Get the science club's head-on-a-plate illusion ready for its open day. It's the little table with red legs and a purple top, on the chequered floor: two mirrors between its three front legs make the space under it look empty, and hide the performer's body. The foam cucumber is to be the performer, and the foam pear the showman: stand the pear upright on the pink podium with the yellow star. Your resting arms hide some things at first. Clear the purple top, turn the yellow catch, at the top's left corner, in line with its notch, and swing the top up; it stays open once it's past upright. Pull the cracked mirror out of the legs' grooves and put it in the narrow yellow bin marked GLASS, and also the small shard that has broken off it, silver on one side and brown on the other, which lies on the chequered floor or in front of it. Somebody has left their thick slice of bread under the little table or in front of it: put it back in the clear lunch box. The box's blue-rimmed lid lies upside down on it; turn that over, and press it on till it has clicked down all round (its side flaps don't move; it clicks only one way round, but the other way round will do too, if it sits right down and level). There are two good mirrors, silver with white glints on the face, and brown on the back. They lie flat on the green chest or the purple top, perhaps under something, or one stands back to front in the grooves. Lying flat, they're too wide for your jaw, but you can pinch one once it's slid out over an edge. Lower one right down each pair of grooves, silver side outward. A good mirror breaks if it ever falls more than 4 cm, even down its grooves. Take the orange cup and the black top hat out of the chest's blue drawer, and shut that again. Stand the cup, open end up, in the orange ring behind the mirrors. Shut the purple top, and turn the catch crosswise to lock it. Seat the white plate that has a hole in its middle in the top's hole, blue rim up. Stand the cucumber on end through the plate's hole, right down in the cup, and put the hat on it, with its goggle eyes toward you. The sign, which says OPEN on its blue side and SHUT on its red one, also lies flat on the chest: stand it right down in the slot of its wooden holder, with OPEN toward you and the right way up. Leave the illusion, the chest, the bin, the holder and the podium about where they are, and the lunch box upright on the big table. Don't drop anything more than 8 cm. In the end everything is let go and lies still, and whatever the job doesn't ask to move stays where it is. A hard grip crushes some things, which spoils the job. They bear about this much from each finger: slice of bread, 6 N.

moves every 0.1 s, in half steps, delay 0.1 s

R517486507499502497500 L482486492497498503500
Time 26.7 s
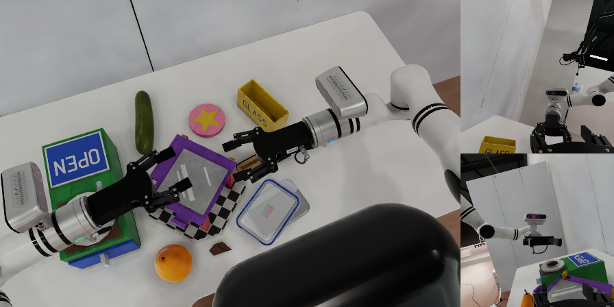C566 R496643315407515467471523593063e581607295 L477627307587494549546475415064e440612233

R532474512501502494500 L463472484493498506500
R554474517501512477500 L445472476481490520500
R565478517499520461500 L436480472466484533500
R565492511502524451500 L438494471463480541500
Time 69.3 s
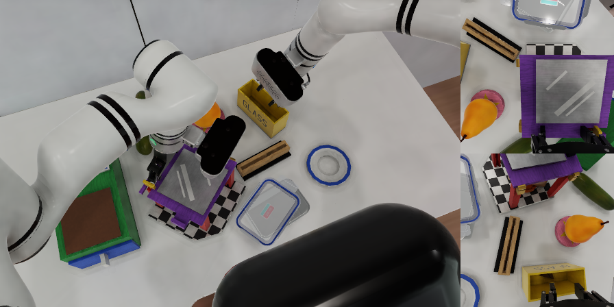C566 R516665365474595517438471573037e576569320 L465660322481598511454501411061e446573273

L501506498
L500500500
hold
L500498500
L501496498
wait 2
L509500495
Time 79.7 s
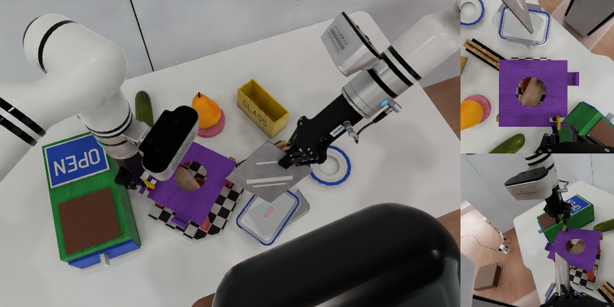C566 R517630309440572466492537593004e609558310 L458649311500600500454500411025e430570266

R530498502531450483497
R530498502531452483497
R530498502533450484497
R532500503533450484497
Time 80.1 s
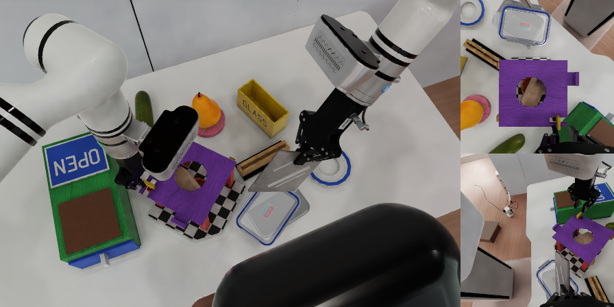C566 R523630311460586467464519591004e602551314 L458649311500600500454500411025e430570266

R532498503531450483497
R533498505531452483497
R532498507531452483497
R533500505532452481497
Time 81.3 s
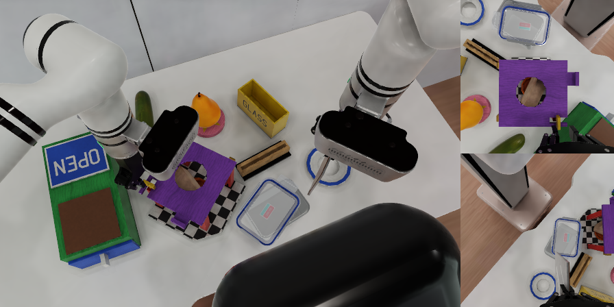C566 R536630314499600501411499546004e589540317 L458649311500600500454500411025e430570266

R504500500
R503500499
R503500499
R503502497
R503500497
R503500497
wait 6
L500518500501498498500
L500536500501496498500
L498546499
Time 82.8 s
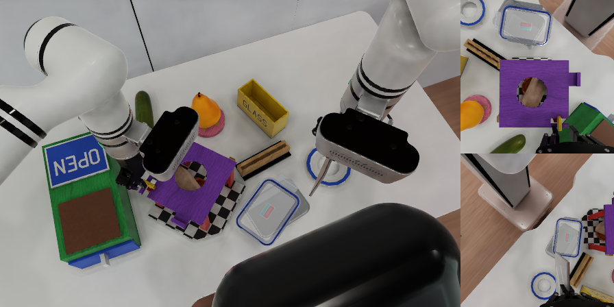C566 R537630313500600501411500546004e589540317 L458651311500600500455500411025e430571266

L500546500500496500500
L501536498
L501528498
L500516500500500500476
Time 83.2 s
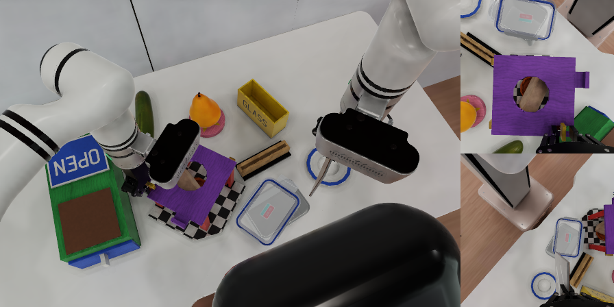C566 R537630313500600501411500546004e589540317 L458659311500600500457500410025e431575265

L500506500500500500476
L500502500500500500486
L499502502500500500495
L499500502500500500495
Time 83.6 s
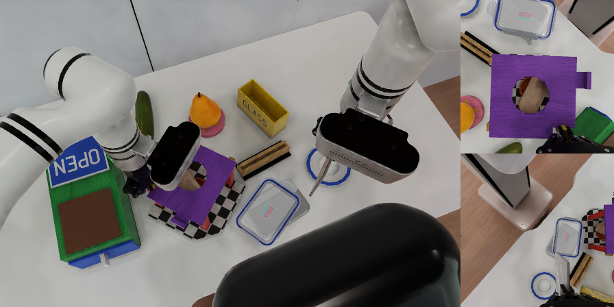C566 R537630313500600501411500546004e589540317 L458660310500600500457500410006e431576265

L499500502500500500495
hold
hold
hold
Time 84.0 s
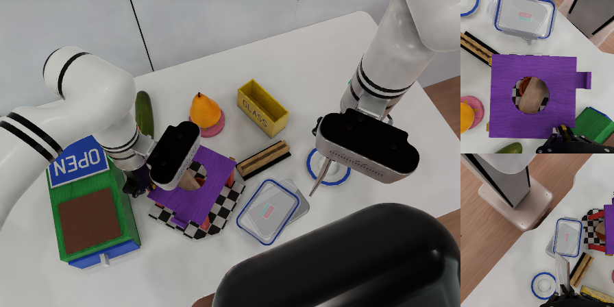C566 R537630313500600501411500546004e589540317 L458660310500600500457500410006e431576265

hold
L500502500502488501495
L500502500502476501495
L499502502500452500495
L500502500500432500495
L498502499500414500495
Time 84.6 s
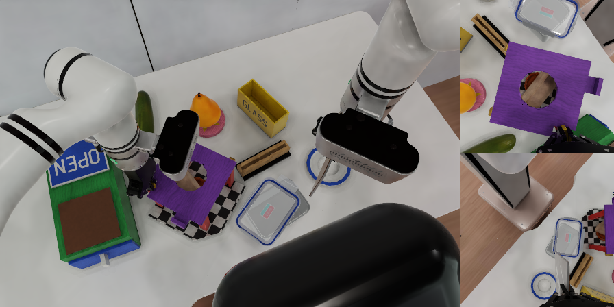C566 R537630313500600501411500546004e589540317 L458660310500600500483500401006e432576265

L498502499500402500495
L498502499500400500495
L499502497500400500495
L499502497500410500495
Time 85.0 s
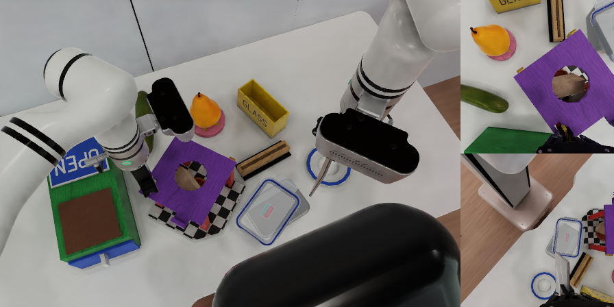C566 R537630313500600501411500546004e589540317 L458660311500600500553500415006e432579265

L499502497500424500495
L499502497499448502495e510520498
L500502496499468502495e510518498
L500500496498484499517
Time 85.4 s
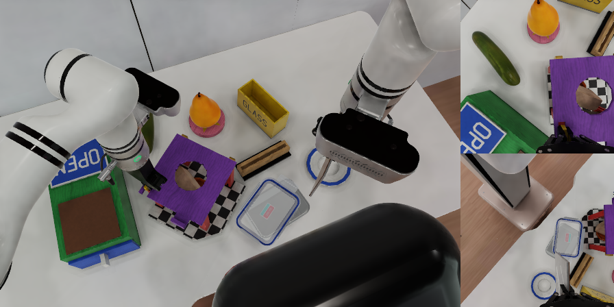C566 R537630313500600501411500546004e589540317 L458660311500600501587501450006e434581264

L500500496498496499517
L499500497500500500514
hold
hold
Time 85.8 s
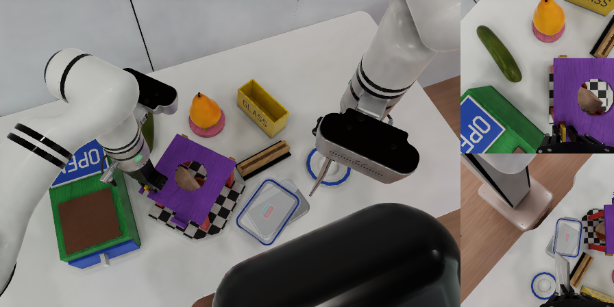C566 R537630313500600501411500546004e589540317 L458660310500600500589500454021e434582264

hold
hold
L498478499
L501454498501502498500
L506448492511524494511
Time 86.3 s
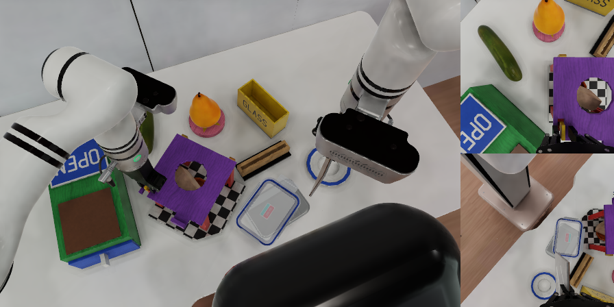C566 R537630313500600501411500546004e589540317 L458657310500600500589500454021e432582263

L509456484519542491511
L506470472523548488519
L505474474525550487514
L506478472524550489510
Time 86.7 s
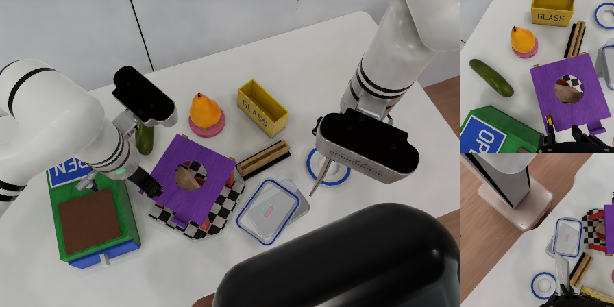C566 R537630313500600501411500546004e589540317 L461649307509599513570503429039e423582255

L507480473526550490500
L507490473528550490500
L506498472531546494500
L507500473532544496500
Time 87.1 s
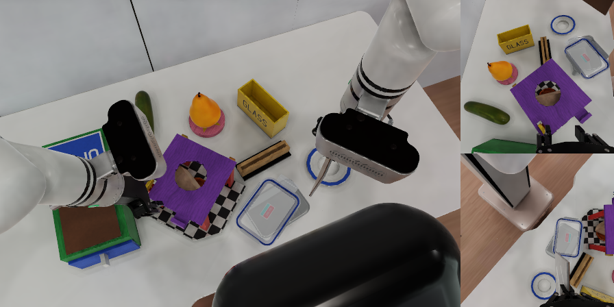C566 R537630313500600501411500546004e589540317 L463645302524593527538516409045e415585239

L509500473534546497500e491532400
L509506473538544499500e500536393
L511512470538540499500
L509520469538538503500
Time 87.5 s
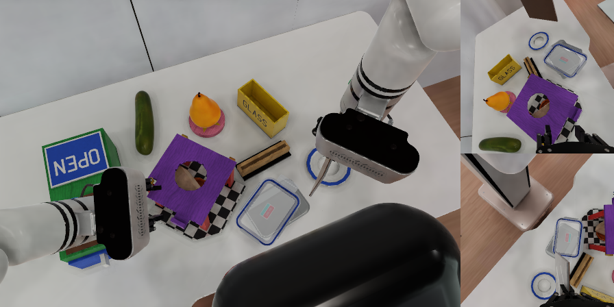C566 R537630313500600501411500546004e589540317 L465645297536584540505541409045e413591219

L508526471540536504500
L508522477532526503500
L505518483522516501500
L505512489520516500500
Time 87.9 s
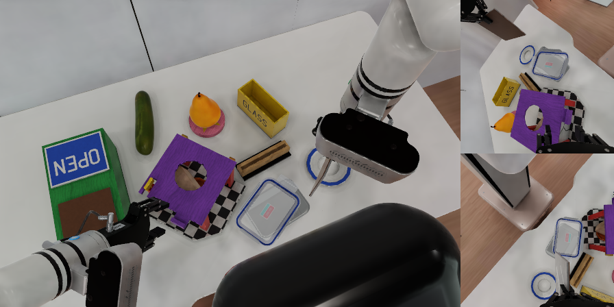C566 R537630313500600501411500546004e589540317 L467649292544574551481563425045e416594200

L506514487518516499500
L505512489517514501500
L505512489517514501500
L503506493511508500500
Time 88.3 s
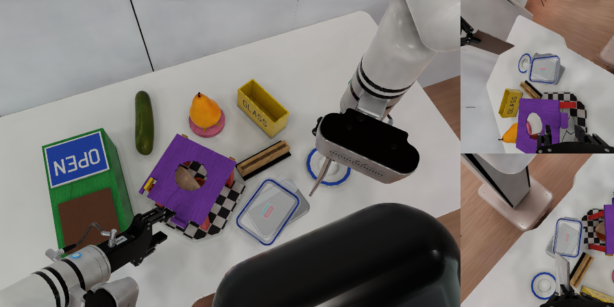C566 R537630313500600501411500546004e589540317 L468652290550567554471572438045e419594193

hold
hold
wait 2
L513514514
L524528525
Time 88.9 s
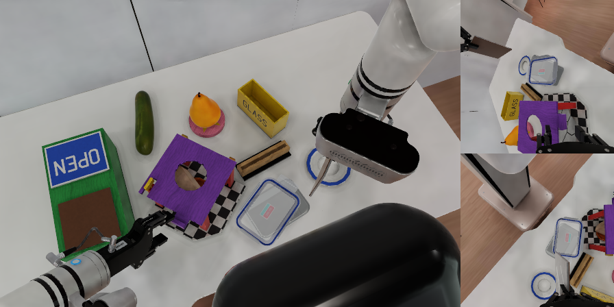C566 R537630313500600501411500546004e589540317 L469653289551566555470574440045e421595192

L531534535
L532536538
L521508527498500499500
L512478514497500501500
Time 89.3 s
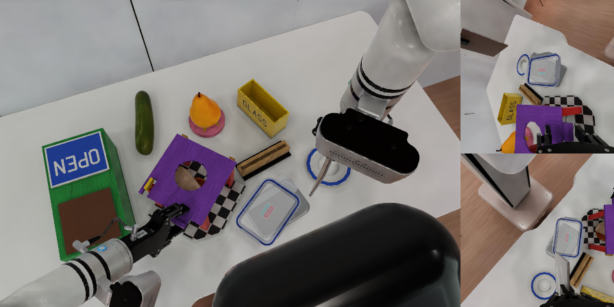C566 R537630313500600501411500546004e589540317 L474659295551566555470574439045e423600198

L504456511496502505500
L504448511493502506500
L506438518492502508500
L508434523492502508500
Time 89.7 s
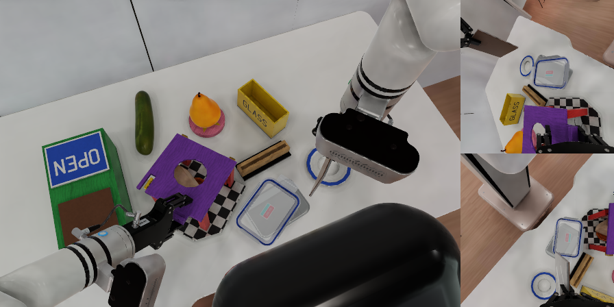C566 R537630313500600501411500546004e589540317 L476651297550570551470570435045e419598205

L513436532494504508500
L515438535494504508500e483478591
L518442540492502508500e490476598
L522444544493502506500
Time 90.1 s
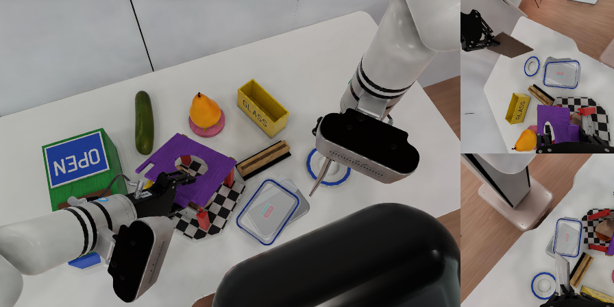C566 R537630313500600501411500546004e589540317 L478639302547575546467564430045e415594221

L527450549493504506500
L528454551493502506500
L528460556493502506500
L529466558491502505500
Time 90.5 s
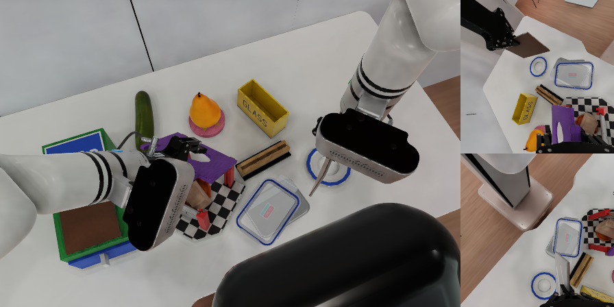C566 R537630313500600501411500546004e589540317 L483630311544580541464558427045e416586241

L533472560491502507500
L535478561491502507500
L538486560491502505500
L538492560491502505500
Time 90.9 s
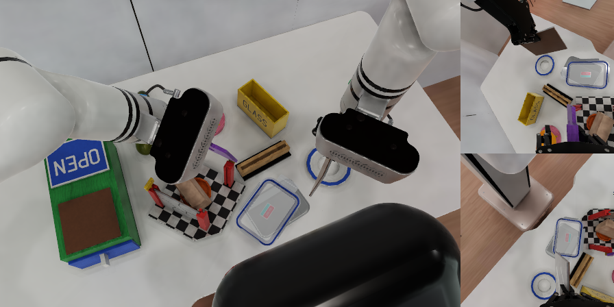C566 R537630313500600501411500546004e589540317 L488626324541584535462551423045e424578258

L534498554491502505500
L531502548491500505500
L526506540494500504500
L524508534495502502500
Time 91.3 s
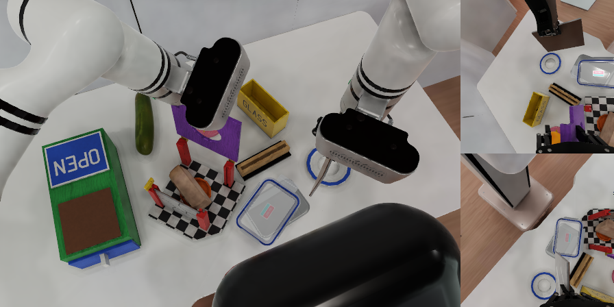C566 R537630313500600501411500546004e589540317 L494626334538588530460545420045e434572268

L519508528
L517506522497500503500
L514506519
L515506520497500501500
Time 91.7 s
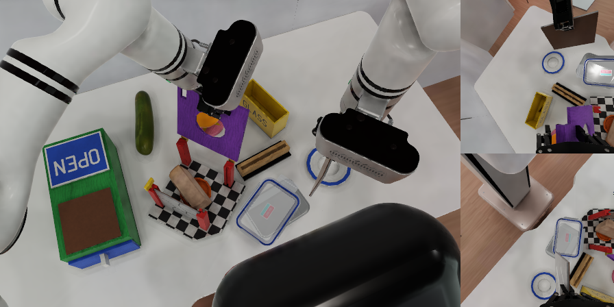C566 R537630313500600501411500546004e589540317 L497628340537589527459542419045e442569273

L509504510
L506500502
hold
hold
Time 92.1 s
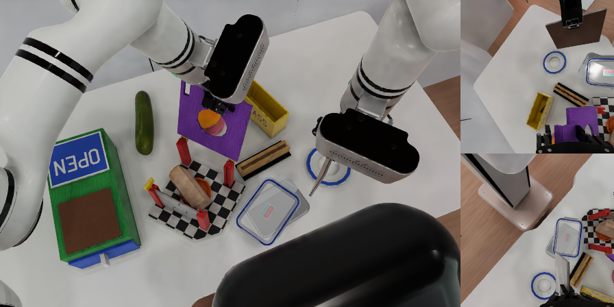C566 R537630313500600501411500546004e589540317 L498629341536589526459541418045e444568274

L493480495
L487460490
R479502498 L460446476
R459504493 L437444464
R428504486 L411456453
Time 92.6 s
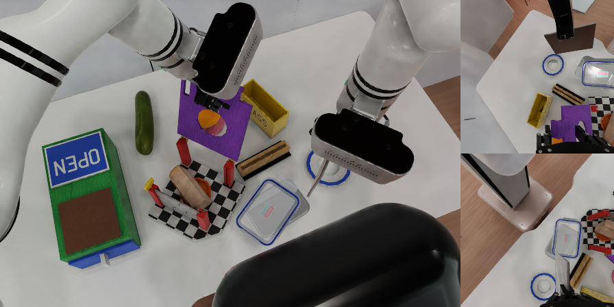C566 R535630313500600500411500546004e585541318 L494621338537589526458541419045e440565272

R408504482 L404464446
R393504476 L399474441
R393504471 L398478443
R393504469 L397490441
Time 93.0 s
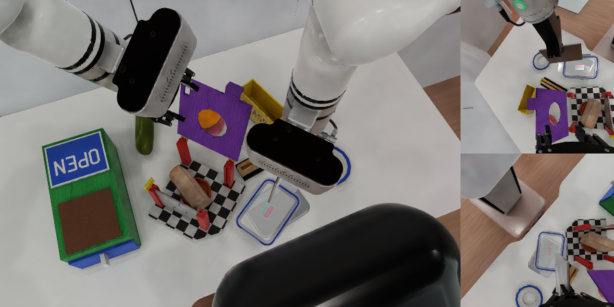C566 R516631310500600500412499547004e568543320 L477614327537589526458541419045e425564263

R394506472498498499497 L396498438
R401516497e404530474 L396506438
R408528517 L398510439e456518431
R441540516 L402528440e465528430
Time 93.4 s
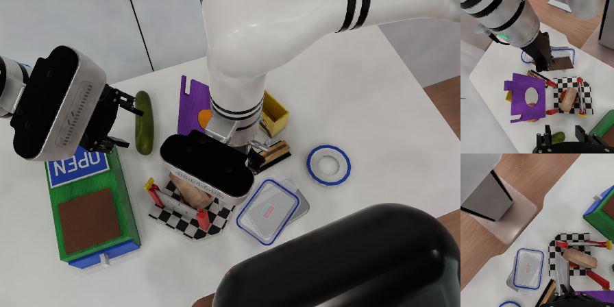C566 R495633308499600499411500546004e548547316 L457613315537589527458542419045e413566250

R467546505 L408546441
R488528502 L412554442
R497510501 L417554445
L434544456
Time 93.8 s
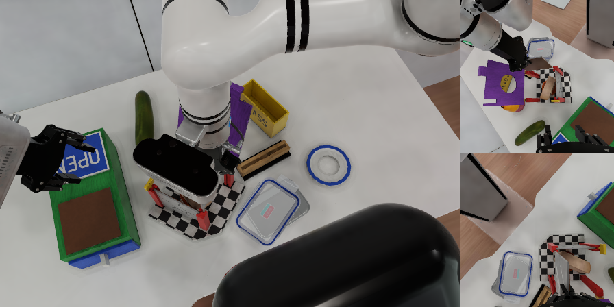C566 R489639310500600500411500546004e541552313 L439621304537589526458541419045e407572236

L449534467
L472516484
L489506495
hold
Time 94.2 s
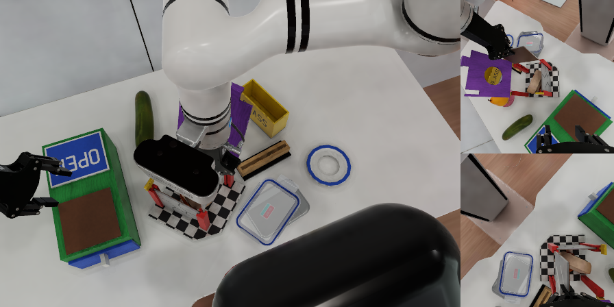C566 R489639310500600500411500546004e541552313 L431627298537589526459541418045e406574229

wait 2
R500506500
R500512500
R500512500
R499512497
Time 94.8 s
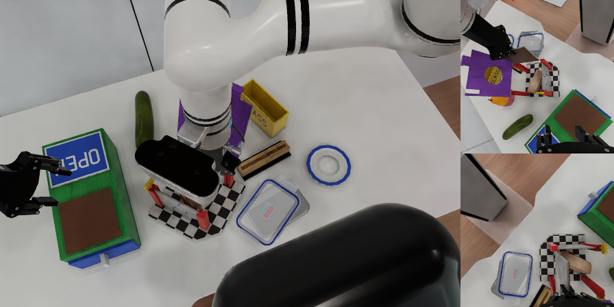C566 R489640310500600500411500546004e541553314 L431627298537589526459541418045e406574229

R498512499
R500512500
R500510500
R501510498
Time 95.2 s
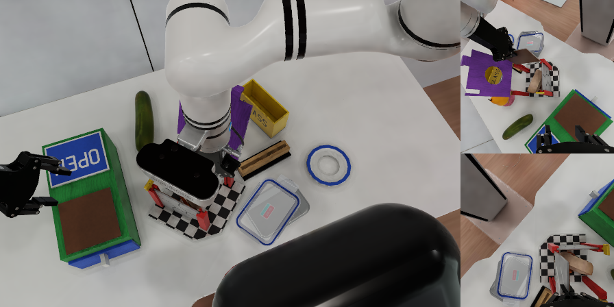C566 R489642310500600500411500546004e541554314 L431627298537589526459541418045e406574229

R499510497
R501512498
R501514498
R500510500
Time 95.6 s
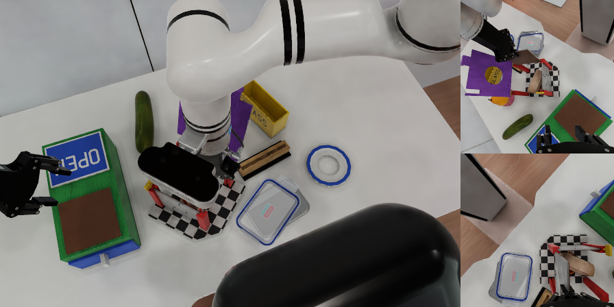C566 R489644310500600500411500546004e541555314 L431627298537589526459541418045e406574229

hold
hold
hold
R501520498
R501538498501498498497
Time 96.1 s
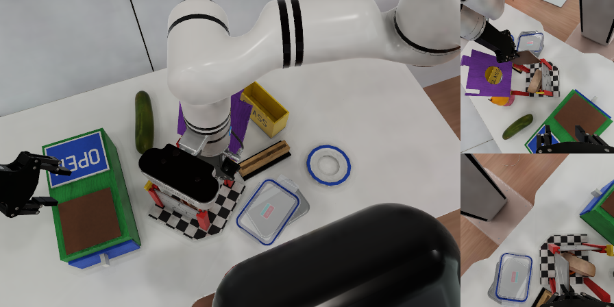C566 R489646310500600500411500546004e541556313 L431627298537589526459541418045e406574229

R501552498
R499556497
R499558497
R500558496502498501497
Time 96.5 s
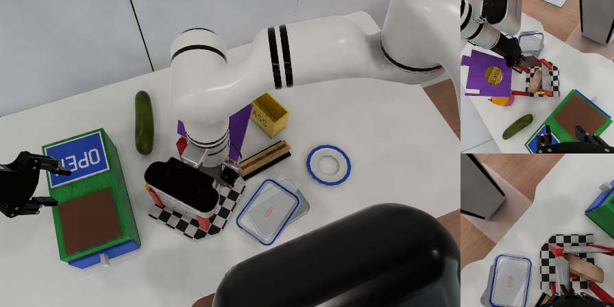C566 R489656310501600500411500546004e539561312 L431627298537589526459541418045e406574229

R502554496
R500550496
R499536497
R500526496
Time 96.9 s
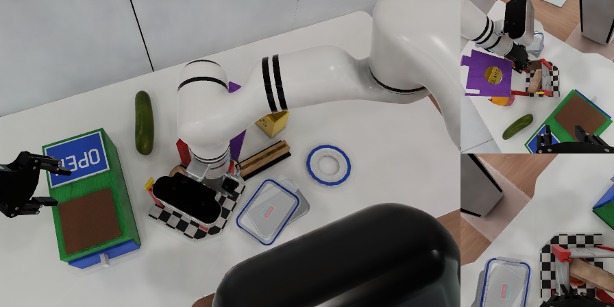C566 R489666310500600501411500545004e539567311 L431627298537589526459541418045e406574229

R501512498500500500519
R501504498500500500519
R500500500500500500515
hold
